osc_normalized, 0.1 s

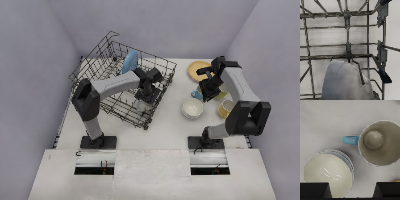R 205 -304 142, 9 15 -99, 34 -93 -11, 19. L 205 40 106, 18 -13 -98, -49 -87 3, 62. Camera -191 10 855, 49 0 -87, 0 -100 0

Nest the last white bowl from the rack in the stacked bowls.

[0.000, 0.000, 0.000, 0.000, 0.000, 0.000, 0.49, 0.000, -0.007, 0.013, -0.059, 0.020, 0.004, -0.14]
